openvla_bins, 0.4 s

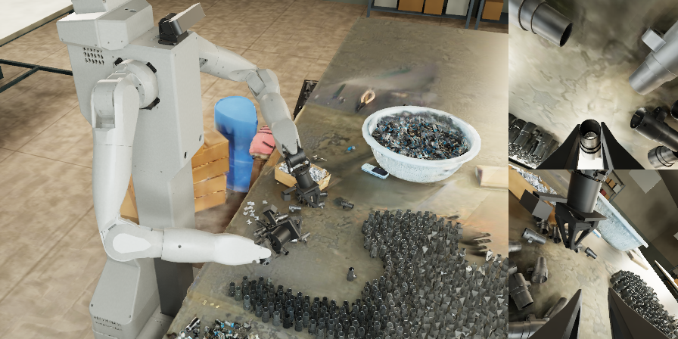R 148 176 1866, 56 -40 73, 64 -35 -69, 26. L 227 131 2048, 38 84 38, -27 -29 92, 19. Camera 1310, 0 -83 -56

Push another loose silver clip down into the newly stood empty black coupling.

107 113 148 90 98 94 73 128 128 128 128 128 128 45
